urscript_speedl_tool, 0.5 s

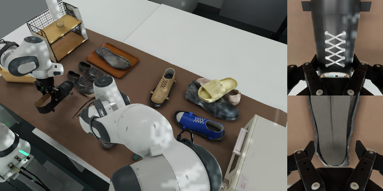R -138 896 475, 0 100 0, 87 0 -50, 75. L -478 868 624, -10 98 -17, 90 2 -44, 70. Camera 965, 0 80 60, 100 -1 0

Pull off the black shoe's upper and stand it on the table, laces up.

speedl(in_tool([-0.002, 0.001, 0.026, 0.00, 0.01, 0.00]), a=5) # right
rq_move(37) # right
speedl(in_tool([0.000, -0.081, 0.063, 0.00, 0.02, 0.00]), a=5) # left
rq_move(166) # left
